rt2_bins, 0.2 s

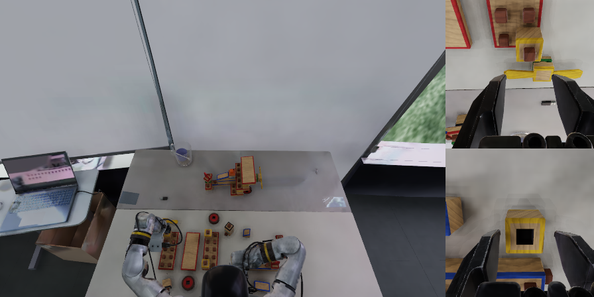R 144 -50 46, -13 2 -99, 7 100 1, 45. L 329 254 107, 26 -1 -96, 7 100 1, 38. Camera -67 -1 1086, 65 -1 -76, -3 -100 -2

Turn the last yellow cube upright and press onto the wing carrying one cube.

0 127 128 122 128 128 128 112 128 128 128 128 128 128 137
